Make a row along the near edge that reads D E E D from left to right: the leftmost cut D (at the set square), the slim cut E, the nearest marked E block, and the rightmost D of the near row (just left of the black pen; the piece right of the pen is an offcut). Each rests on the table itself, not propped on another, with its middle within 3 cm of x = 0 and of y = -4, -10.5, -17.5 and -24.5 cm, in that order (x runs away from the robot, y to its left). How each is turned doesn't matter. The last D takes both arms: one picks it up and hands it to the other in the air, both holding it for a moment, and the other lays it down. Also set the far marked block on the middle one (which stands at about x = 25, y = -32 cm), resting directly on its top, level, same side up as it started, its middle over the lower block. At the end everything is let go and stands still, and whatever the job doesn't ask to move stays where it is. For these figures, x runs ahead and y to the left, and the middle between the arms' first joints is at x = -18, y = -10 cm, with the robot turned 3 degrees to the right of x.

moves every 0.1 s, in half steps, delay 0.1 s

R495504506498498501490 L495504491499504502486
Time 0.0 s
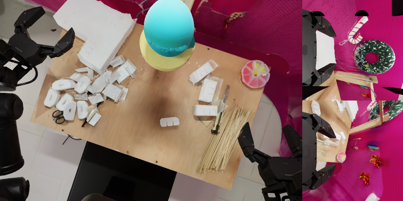C588 R583642243505556582600498495108e537633126 L431645322553524581583502445108e392640185

R491510511498494499490 L490510482497508505486
R485514519496490499492 L480518468495512510489e439474485
R482518522493490498495 L475524457493516512495e428466482
R479520527493488498500e547490503 L469530451492518515500
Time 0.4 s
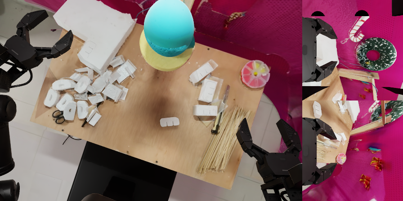C588 R581644245502558581600498499098e540632126 L429647317558529576579504438095e386638184

R475524528493486498500e551488504 L472530450492518515500
R477526528493486498500 L469530451492518515500
R473524529493484498500 L471530450490518516500
R476522530493484498500 L469530451490518516500
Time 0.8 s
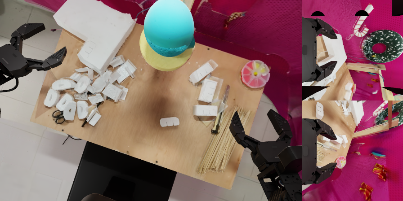C588 R576649251495562578600496509098e549631128 L423652307565539565568508428094e376631180

R476522530491484498500 L471528450492520515500
R474522531491486498500 L469528451492518515500
R474522531493486498500 L468530449492518515500
R474524531493484498500 L468530449492518515500
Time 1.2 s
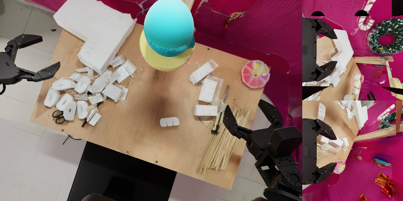C588 R571654257488567574598496519098e557630134 L418657296569549553556509418094e368625178

R476524530493484498500 L469530451492518515500
R476522530493486498500 L469528451492520515500
R473522529493486498500 L469528451490520516500
R473522529491484498500 L469530451490518516500
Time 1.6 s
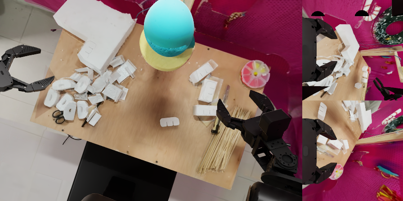C588 R565659263481571568595496530098e565628141 L412664285570561538541509409094e362618177

R475524528491484498500 L470528448492518515500
R472528538491482497500 L467530445492520515500
R463534544489478497500 L466532441491522517500
R476520530493486498500 L476522463493514511500
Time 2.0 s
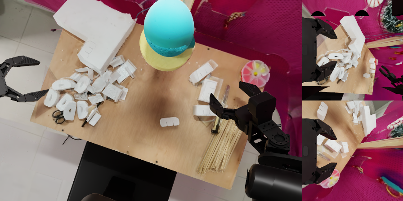C588 R559666270474576559590497543098e571627150 L406670273567570523526508404094e357613176

R481518527495488497500 L478520463493514511500
R476524530493486498500 L474524456493518512500
R478522530493486498500 L472524456493516512500
R489510518495492497500 L482516474496508507500
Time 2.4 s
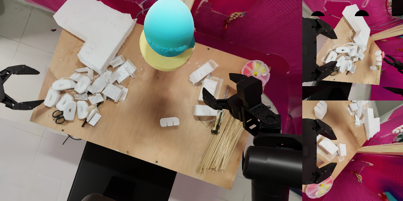C588 R555669275470578554587499550098e574625158 L402673266564575514515505401094e355609176

R492510515497494497500 L487512479496508507500
R490512516496492499500 L487512477496510507500
R489512514496492499500 L487512477495508506500
R494508514497494497500 L488510481497506505500
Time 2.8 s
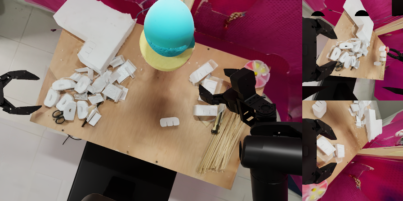C588 R552672278468580550584500555098e575624164 L399676262561579508509503400094e353607176

R493508511 L489508484497506505500
R495506510498496499500 L490508488497504505500
R496506507 L492508488497504505500
R497504509500496500500 L492506488499504502500
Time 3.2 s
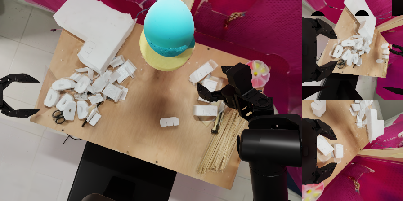C588 R551673280467582547582500557098e576623167 L397678258558581504505501400094e353606176

R494506508498496501500 L494506487499506502500
R495506506 L493506492
R497502505 L496502495
L497502497
